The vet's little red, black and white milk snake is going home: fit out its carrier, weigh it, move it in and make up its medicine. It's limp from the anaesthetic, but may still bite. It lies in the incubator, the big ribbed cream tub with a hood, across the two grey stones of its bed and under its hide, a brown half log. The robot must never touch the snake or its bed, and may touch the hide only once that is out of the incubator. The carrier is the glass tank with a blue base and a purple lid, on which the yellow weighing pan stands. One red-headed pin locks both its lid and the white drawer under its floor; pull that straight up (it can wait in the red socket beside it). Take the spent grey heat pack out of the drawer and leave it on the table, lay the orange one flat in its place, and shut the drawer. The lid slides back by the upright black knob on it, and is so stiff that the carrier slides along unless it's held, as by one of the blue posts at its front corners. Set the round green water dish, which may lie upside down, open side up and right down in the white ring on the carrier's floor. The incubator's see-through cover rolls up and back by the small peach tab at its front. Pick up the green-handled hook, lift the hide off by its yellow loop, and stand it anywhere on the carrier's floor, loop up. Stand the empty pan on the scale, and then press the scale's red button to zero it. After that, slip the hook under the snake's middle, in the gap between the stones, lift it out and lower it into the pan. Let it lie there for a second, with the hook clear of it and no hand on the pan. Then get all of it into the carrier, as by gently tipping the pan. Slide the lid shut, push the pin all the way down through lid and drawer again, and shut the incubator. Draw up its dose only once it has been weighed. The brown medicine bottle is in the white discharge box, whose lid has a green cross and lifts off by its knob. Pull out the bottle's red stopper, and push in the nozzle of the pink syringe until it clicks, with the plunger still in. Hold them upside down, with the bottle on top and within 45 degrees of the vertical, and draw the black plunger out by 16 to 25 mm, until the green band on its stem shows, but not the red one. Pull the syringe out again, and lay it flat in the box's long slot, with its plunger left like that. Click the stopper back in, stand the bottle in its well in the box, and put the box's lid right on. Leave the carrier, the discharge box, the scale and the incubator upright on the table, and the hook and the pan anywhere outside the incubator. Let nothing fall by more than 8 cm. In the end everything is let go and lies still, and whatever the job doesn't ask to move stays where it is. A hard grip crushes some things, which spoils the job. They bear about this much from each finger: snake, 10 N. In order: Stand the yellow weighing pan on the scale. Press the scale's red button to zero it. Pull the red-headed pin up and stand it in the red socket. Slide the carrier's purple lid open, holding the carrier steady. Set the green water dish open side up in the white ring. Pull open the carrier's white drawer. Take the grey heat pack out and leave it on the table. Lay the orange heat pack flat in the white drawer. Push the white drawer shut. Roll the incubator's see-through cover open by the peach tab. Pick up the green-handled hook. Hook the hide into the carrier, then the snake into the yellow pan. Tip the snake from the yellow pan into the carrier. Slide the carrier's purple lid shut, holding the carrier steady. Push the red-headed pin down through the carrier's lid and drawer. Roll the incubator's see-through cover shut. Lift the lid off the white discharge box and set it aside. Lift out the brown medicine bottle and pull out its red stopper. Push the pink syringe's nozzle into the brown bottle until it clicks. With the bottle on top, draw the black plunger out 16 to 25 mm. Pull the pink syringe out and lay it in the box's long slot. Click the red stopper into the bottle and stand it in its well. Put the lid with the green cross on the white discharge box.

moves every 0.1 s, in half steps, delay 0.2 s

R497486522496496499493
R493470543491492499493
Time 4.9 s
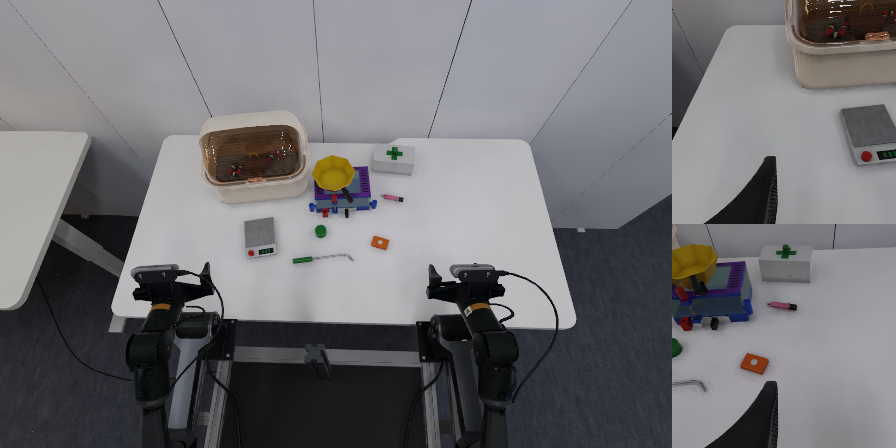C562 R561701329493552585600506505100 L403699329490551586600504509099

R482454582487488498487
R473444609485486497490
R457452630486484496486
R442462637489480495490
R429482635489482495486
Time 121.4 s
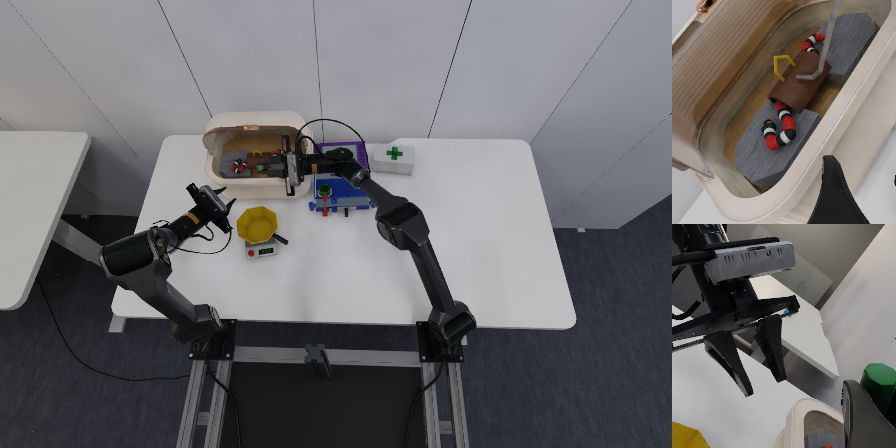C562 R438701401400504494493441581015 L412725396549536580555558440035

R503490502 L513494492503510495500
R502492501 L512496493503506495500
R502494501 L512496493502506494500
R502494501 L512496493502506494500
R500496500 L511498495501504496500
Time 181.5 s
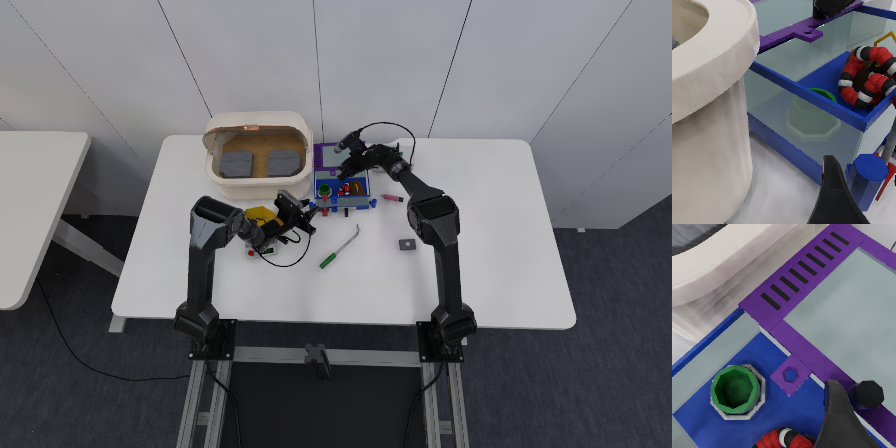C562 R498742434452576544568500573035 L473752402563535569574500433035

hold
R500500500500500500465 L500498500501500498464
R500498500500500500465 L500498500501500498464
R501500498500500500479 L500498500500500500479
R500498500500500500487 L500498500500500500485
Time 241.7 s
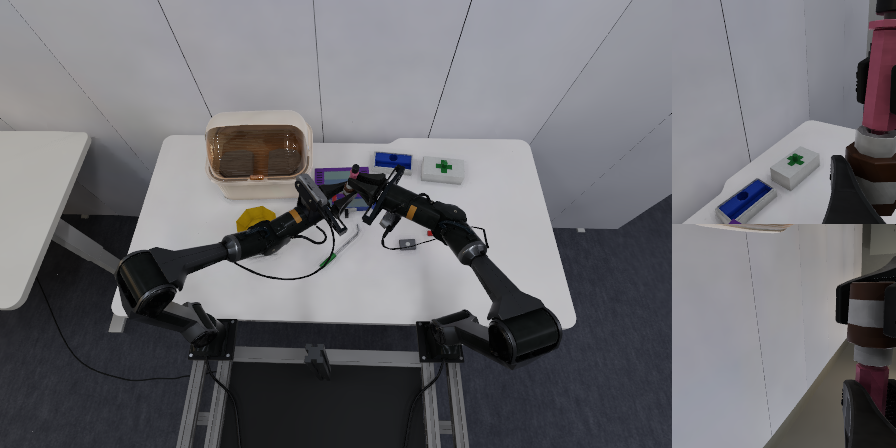C562 R501669370414502551449494414014 L503681371581504558558506419026

R502494501 L501490498
R502488501 L500490500
R502484501 L500492500
R502482501 L500492500
R502484501 L500494500
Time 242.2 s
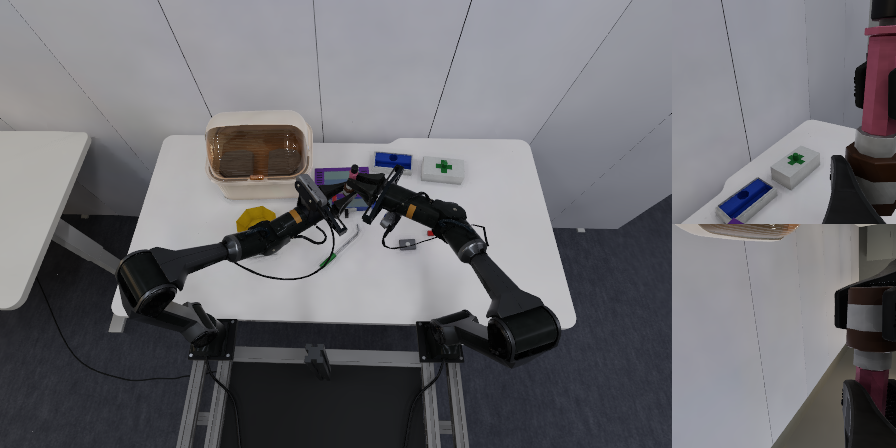C562 R501670370413505550450493414014 L503681371581503558558506419026

R503488499
R503490499
R503492499
R503490499
R501492498
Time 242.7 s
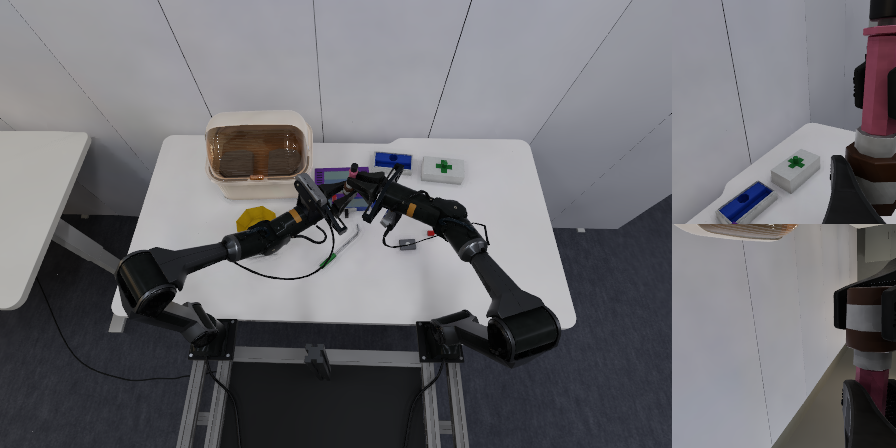C562 R501669370413505549451493413014 L503680371581502558558506419026

R501492498
R501494498
R503494499
R502496501 L500504500
L500504500
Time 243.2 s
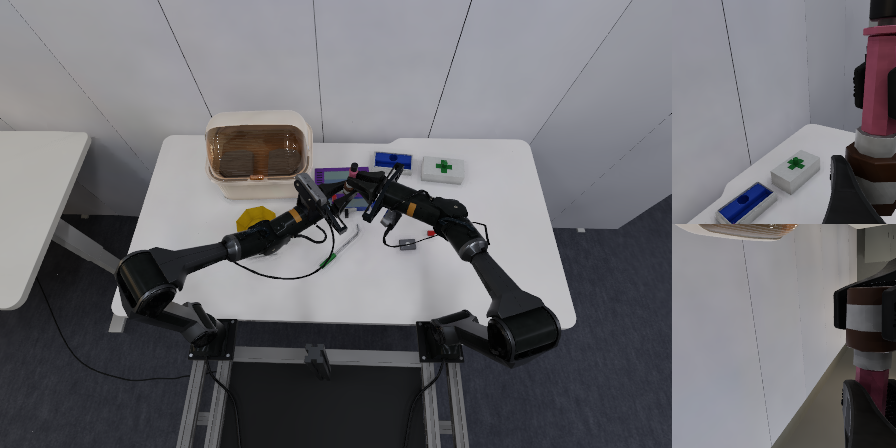C562 R501668370413505549451493413014 L503679371581502558558506419026

L500506500
L500506500
L500504500
L500504500499500502521
L500504500499500502521
L500506500499500502517
R500496500 L501516498
R501496498 L501518498
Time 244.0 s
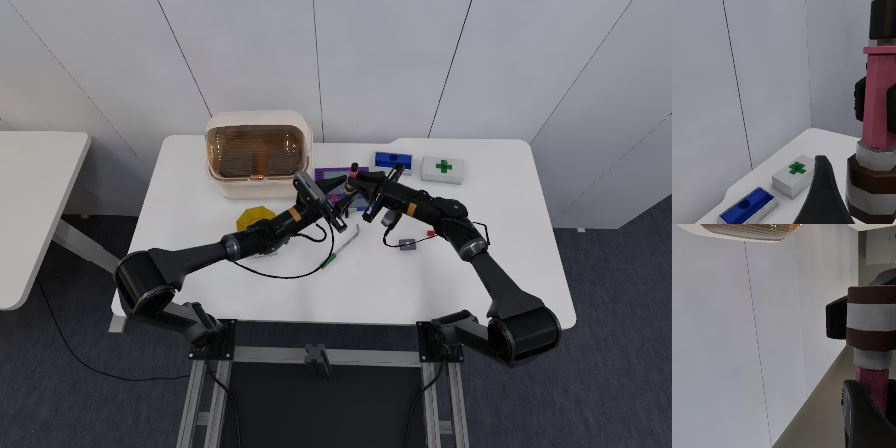C562 R501669371413506550450494414014 L502677371581500559558506419045

R499496497 L501518498
R499496497 L501518498
R499496497 L479516484
R498496499 L461514469
L449504461497500501500
L447494460
R522492510477510521490 L464486471494500501488
